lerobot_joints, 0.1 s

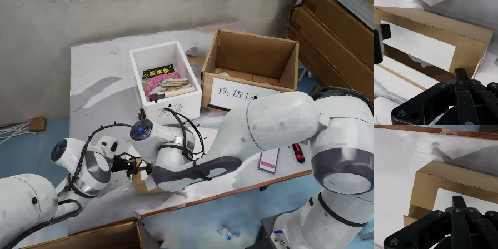R joints 30 12 26 -123 -13 127 58, 317 45 164, 1 -14 -99, -8 99 -14, 0. L joints -33 -12 8 -159 -52 153 15, 361 167 153, 6 -47 -88, -7 88 -47, 0. Camera -38 62 1032, 53 -15 -84, -27 -96 0
{"right_j1.pos": 30.1, "right_j2.pos": 11.7, "right_j3.pos": 26.1, "right_j4.pos": -122.8, "right_j5.pos": -12.6, "right_j6.pos": 126.7, "right_j7.pos": 58.3, "right_grip.pos": 0, "left_j1.pos": -33.0, "left_j2.pos": -12.5, "left_j3.pos": 7.6, "left_j4.pos": -159.3, "left_j5.pos": -52.3, "left_j6.pos": 152.7, "left_j7.pos": 14.9, "left_grip.pos": 0}

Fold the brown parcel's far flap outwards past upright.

{"right_j1.pos": 30.1, "right_j2.pos": 11.5, "right_j3.pos": 26.2, "right_j4.pos": -123.3, "right_j5.pos": -12.4, "right_j6.pos": 127.1, "right_j7.pos": 58.1, "right_grip.pos": 0, "left_j1.pos": -33.0, "left_j2.pos": -10.1, "left_j3.pos": 7.3, "left_j4.pos": -159.2, "left_j5.pos": -51.4, "left_j6.pos": 153.4, "left_j7.pos": 14.6, "left_grip.pos": 1}
